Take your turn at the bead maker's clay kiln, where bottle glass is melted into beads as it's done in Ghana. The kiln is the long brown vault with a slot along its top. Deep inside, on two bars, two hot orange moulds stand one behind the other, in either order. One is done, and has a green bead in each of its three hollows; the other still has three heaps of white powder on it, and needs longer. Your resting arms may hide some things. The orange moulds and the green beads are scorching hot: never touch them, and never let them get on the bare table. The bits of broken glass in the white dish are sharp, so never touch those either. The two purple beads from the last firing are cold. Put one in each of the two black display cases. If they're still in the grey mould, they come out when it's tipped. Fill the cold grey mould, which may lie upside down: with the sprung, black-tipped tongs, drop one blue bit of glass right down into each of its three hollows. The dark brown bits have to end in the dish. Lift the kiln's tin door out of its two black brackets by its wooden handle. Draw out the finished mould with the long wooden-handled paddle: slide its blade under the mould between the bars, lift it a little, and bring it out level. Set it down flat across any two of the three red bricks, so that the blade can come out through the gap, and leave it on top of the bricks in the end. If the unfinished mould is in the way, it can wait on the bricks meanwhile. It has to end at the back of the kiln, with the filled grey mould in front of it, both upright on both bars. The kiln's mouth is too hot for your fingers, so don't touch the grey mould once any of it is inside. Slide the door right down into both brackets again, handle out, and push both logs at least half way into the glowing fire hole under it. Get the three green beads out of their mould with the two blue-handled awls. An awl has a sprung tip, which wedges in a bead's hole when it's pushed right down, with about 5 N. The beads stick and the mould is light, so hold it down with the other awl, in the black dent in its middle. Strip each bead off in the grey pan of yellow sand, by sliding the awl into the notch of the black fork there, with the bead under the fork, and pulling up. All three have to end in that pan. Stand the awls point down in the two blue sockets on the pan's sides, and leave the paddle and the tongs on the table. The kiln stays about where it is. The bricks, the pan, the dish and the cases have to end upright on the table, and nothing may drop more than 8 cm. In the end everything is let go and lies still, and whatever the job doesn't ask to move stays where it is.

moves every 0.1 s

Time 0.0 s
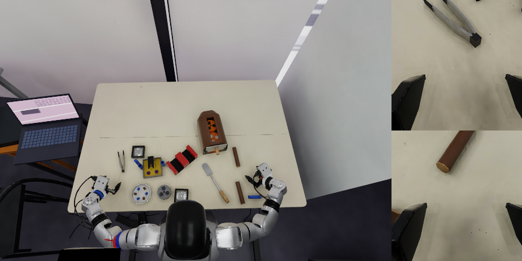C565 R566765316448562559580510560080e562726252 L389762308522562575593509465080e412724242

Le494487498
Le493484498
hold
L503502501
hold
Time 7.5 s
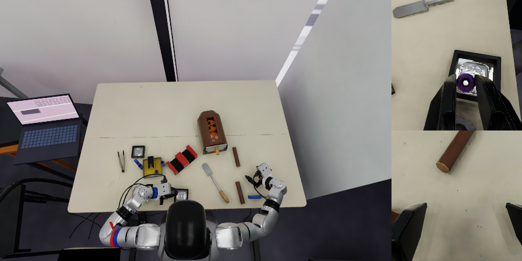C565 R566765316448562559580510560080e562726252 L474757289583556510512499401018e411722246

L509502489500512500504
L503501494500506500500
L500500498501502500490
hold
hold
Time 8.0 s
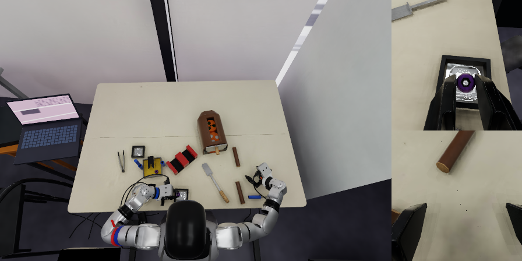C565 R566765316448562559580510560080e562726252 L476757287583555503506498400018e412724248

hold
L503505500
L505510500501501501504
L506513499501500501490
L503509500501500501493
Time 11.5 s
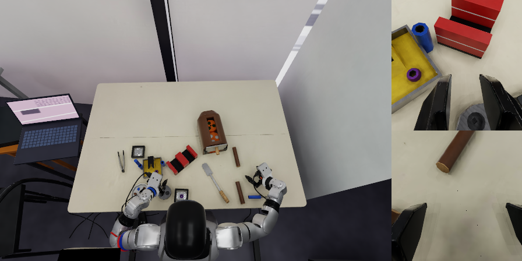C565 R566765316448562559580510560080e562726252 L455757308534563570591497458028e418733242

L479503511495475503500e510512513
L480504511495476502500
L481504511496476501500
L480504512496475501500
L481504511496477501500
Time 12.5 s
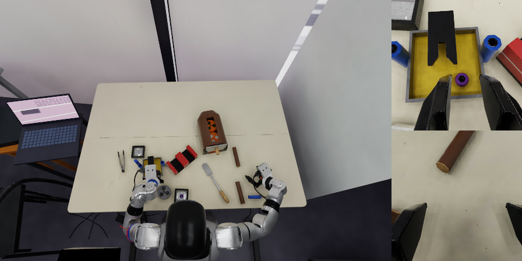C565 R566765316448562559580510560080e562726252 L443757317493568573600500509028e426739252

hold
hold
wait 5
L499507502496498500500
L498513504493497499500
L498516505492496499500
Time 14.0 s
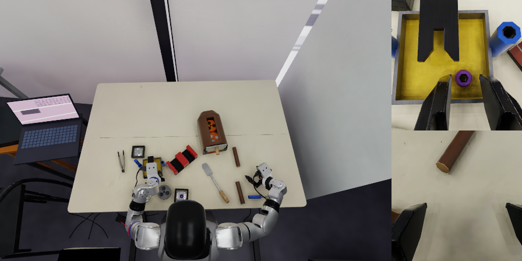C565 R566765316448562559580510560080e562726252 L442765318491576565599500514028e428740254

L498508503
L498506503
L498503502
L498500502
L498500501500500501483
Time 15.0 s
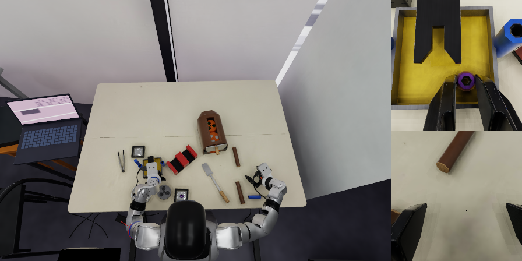C565 R566765316448562559580510560080e562726252 L442767319491576564599500514018e428740254

hold
hold
hold
hold
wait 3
L503487498506501500490
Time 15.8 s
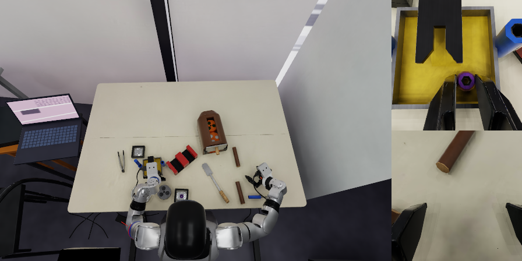C565 R566765316448562559580510560080e562726252 L442767319490576565599501514018e429741254

L506473494511501501490
L523471488517502500490
L539475485520503499490
L532477509516494500490
L518475536511486501490
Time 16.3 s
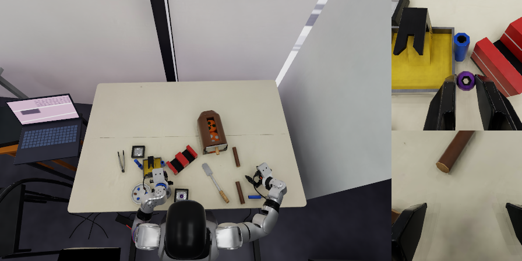C565 R566765316448562559580510560080e562726252 L453755318491559580599494516018e435744251

L501482550502481501490
L489492549495479501490
L482496547493479500490
L478497546493478499490
L474500539494477498490
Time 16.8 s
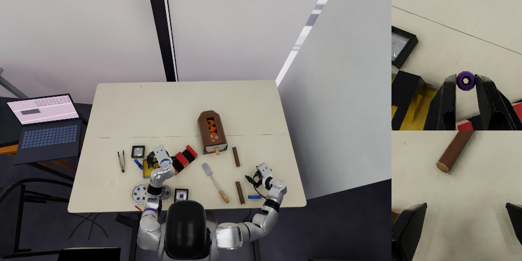C565 R566765316448562559580510560080e562726252 L451748339471560574591494541018e446739273

L471502534495477498490
L461507525495475497490
L453509519496473496490
L447514505497474495490
L446516495498476495490
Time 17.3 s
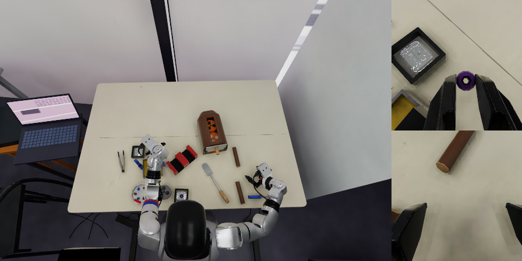C565 R566765316448562559580510560080e562726252 L432752349450570551566492575018e447728283

L454513492500480496490
L461510493500484497490
L471505496501488499490
L477502498501491500490
L488498501501495501490
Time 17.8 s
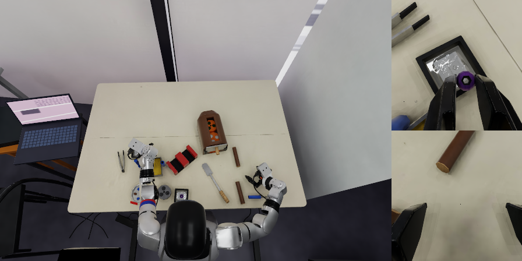C565 R566765316448562559580510560080e562726252 L418758345445574539547490587018e443727283

L493495502
L497494503
L498493503502501503490
L498492503502501503490
L498492504502501503490
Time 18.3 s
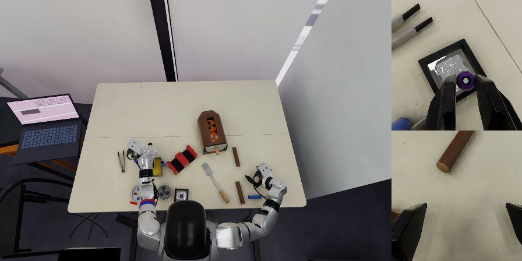C565 R566765316448562559580510560080e562726252 L417758345445574538546489588018e443726283

L499495503
L499497502
hold
hold
hold
L498506502
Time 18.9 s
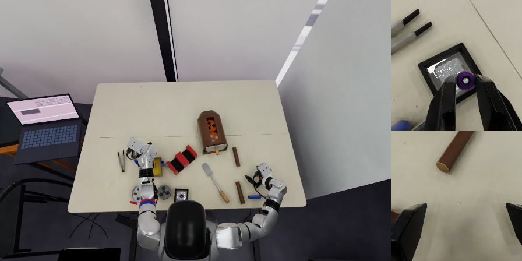C565 R566765316448562559580510560080e562726252 L416757346444573539547489588018e443726284

L496511503
L495513502
L497509501
L497507501
L498506502
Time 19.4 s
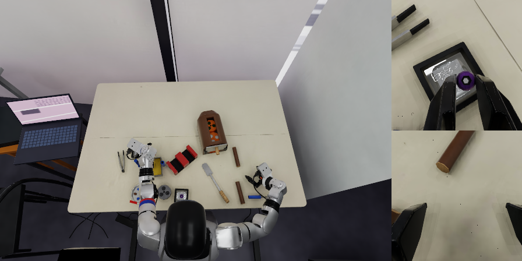C565 R566765316448562559580510560080e562726252 L415761347444573539547489588018e443725284

L497508502
L497508501
L497509501
L497506501
L498504500500499500514
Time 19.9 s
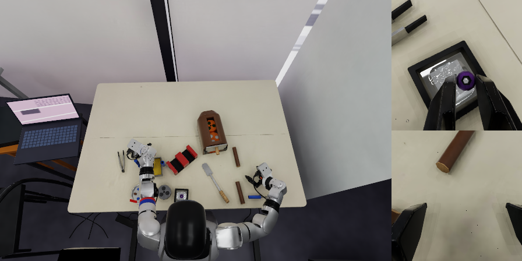C565 R566765316448562559580510560080e562726252 L414764348444573539547489588020e443723285

L499502499500499500510
L500500500500500500506
hold
hold
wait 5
R498494504507499496500 L503487498
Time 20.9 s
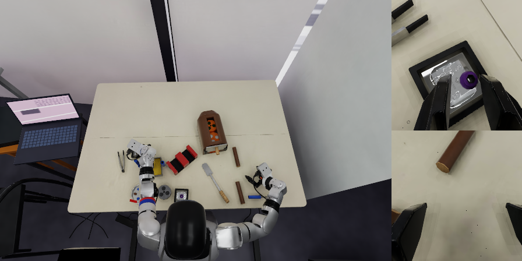C565 R566765316449562559580509560080e562726252 L414764347443573539547490588028e443723285

R496488507514498493500 L506475496
R493482510520497491493 L511461500502502503500
R491479512522496491493 L514453504504503507500
R487480511523495489492 L512446507506507512500
R484482509524493487495 L510441511508510516500
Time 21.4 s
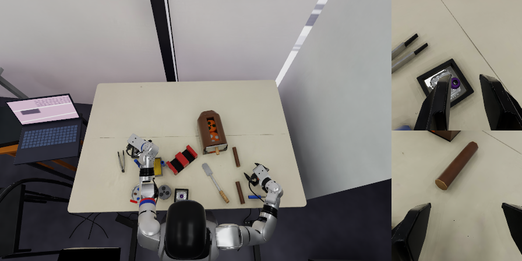C565 R563759319454552572576481562071e561729245 L418744349438563546553490584028e441724284

R480485507524491485493 L488454503507516515504
R478486505525490484495 L466469493505520514500
R478488505523490484494 L453490485503522508500
R478489504522490485500 L454503484501523503500
R479491504520490486494 L455514482500522499500
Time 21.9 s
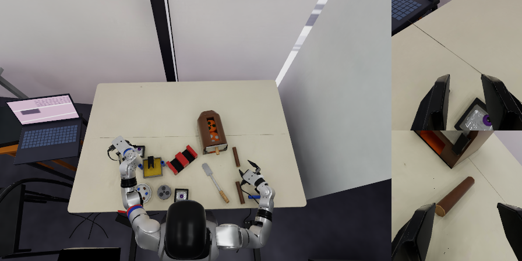C565 R554754322454536581558444559061e558733242 L399736345444549567576498565031e426725274

R478494503518490488500 L456517481500521498500
R478495505518490488494 L469527479500522498506
R478495506519490488500 L476534477501521499506
R479496505518491489495 L492534480503518501500
R481497504516491490500 L503531484503515502500
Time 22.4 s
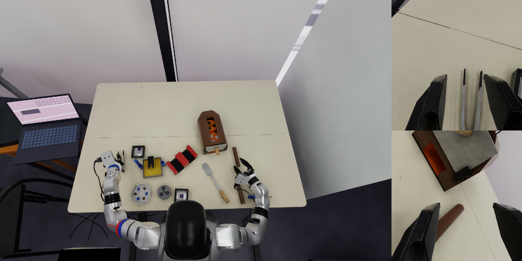C565 R546751325448523582538420546053e556736245 L389752335468552579593499538037e415725257

R484498503512493492500 L510522489504511502500
R488499502509494494500 L509515492503507502500
R484498503511493493494 L504507495503503501500
R480496506516491490494 L499502497
R476497506519489489493 L495499497
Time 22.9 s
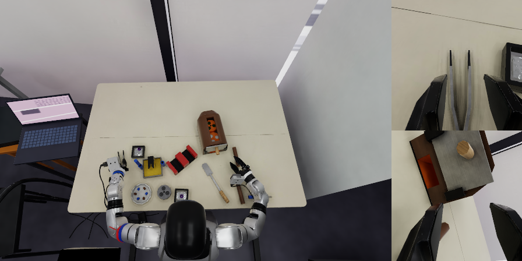C565 R539748328442513580522407531046e554736250 L394758333477550584596499528037e415728252

R476499506519489488495 L493499497
R476500505517489488494 L492499496
R476499505517489488495 L492499496
R478500504515490490495 L492499496
R481500504513491491500 L493498497
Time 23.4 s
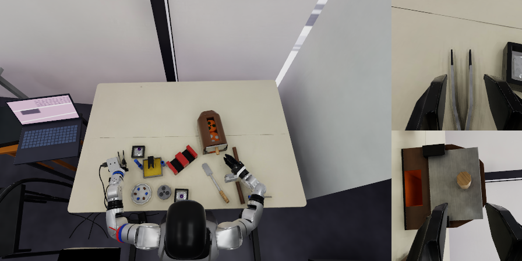C565 R529745332431503573502400506038e553734258 L394759333476549584596499528037e415728251

R489502502508495494500 L495498499
R495502501503498497500 L497499499
R498501500
R498500500
hold
R498499500
R498499500
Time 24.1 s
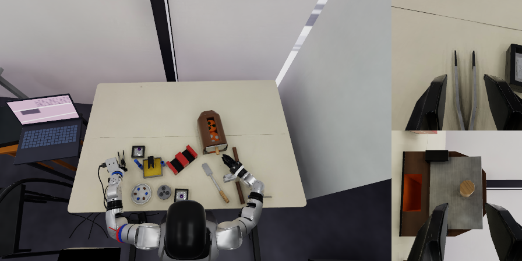C565 R528746332429503570498400502037e553734260 L393758332475549584596499529037e415728251

hold
hold
hold
L500508504500501500500
L500514507
L499514506
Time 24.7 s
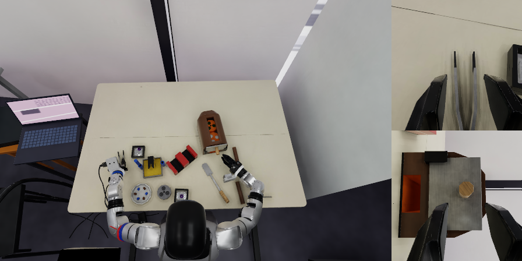C565 R527746332429502570498400501037e553734260 L392760334475548584596498529037e416729253

L500514504
L500513505
L501512505500501501500
L500510503
L501508503
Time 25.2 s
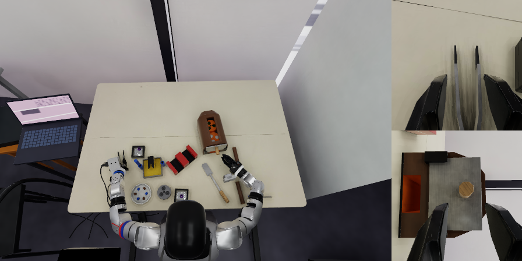C565 R527746332429502570498400501037e553734260 L392765335475548584596499529037e418730255

L501508504
L502509504
L501510503
L502507502
L502504501
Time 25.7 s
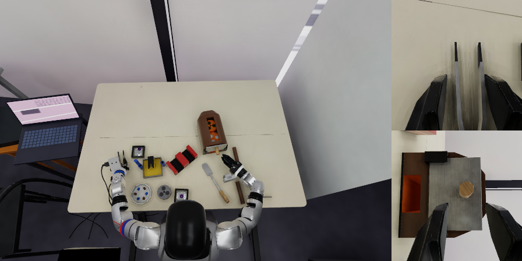C565 R527746332429502570498400502037e553734260 L391767336475548584596499529037e419731257

L503502501499501500486
L503502502499501500486
L503502502499501500492
L503502501
L503502500
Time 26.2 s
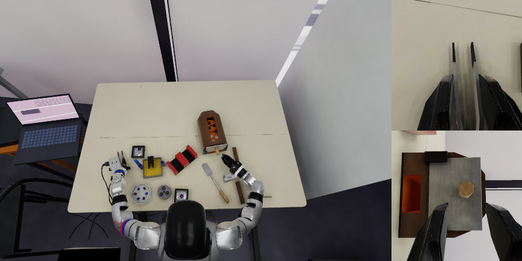C565 R527746332429502570498400502037e553734260 L392767337475548584596499529025e419731258

L502502500
L502502500
L501502500
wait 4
L503491495499502500500
L506481490498504499500
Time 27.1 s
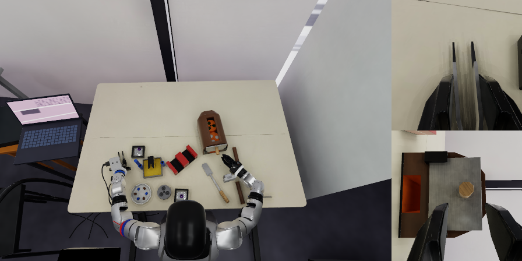C565 R527746332429502570498400502037e553734260 L393767335477550583596501526024e418730256

L516479477495509498500
L524478469494513497500
L532480462492517496500
L536480460492519495500
L537481458492520495500
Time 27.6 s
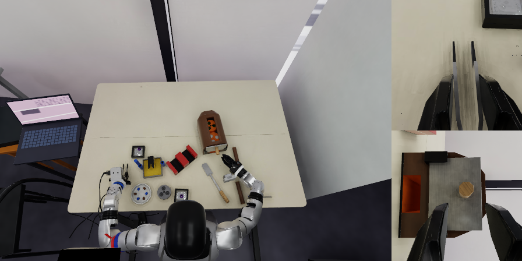C565 R527746332429502570498400502037e553734260 L402764315496566575600500505024e411722239

L536480458492521495500
L536480459492521495500
L535480459492520496500
L533482461492519496500
L531483463493519497500
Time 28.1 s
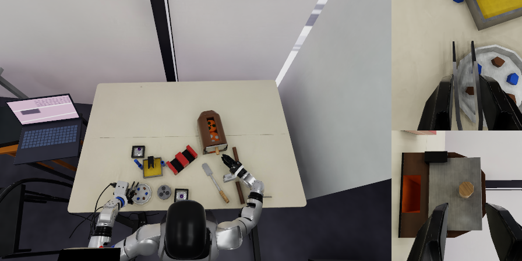C565 R527746332429502570498400502037e553734260 L417761293522578559597491476024e410709225

L525485469494516498500
L520488473496514500500
L513491480497510500500
L509493485498507500500
L504495493499504501500
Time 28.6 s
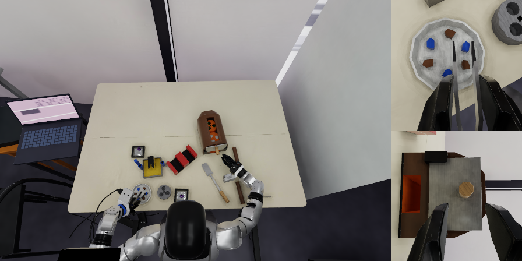C565 R527746332429502570498400502037e553734260 L426757282534581548590486460024e412704220

L500497497
L498498500
L497499500
L497499500
L497499500
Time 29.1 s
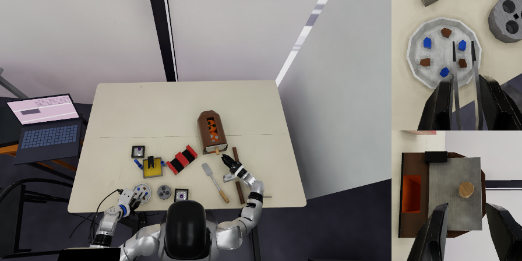C565 R527746332429502570498400502037e553734260 L426757281534582547590486459024e412703219

L497499501
L498499501
hold
hold
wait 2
L503505502499501500500
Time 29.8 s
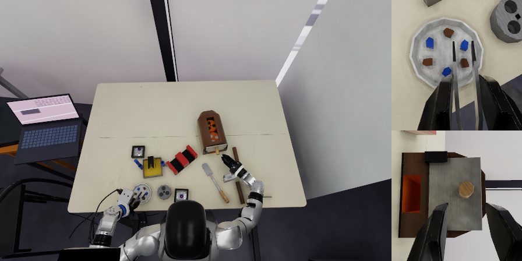C565 R527746332429502570498400502037e553734260 L425757282533582547590487459024e412703220

L506509504498502500500
L506510503497501500500
L505510501497500499500
L505510500497500498500
L505510500497500499500
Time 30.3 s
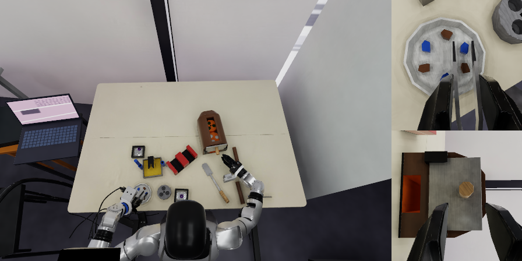C565 R527746332429502570498400502037e553734260 L427760283533583544589487457024e411704223

L505507499
L504507498
L503508498
L502508500
L501506500
